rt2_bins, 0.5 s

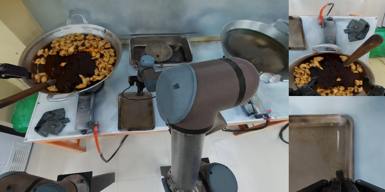R 531 -49 43, -10 15 -98, 99 -1 -10, 0. L 370 365 503, 46 0 -89, 0 100 0, 88. Camera 80 -6 856, 47 -9 -88, -10 -99 5

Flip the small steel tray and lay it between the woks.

0 139 131 116 128 128 128 255 128 128 128 128 128 128 0
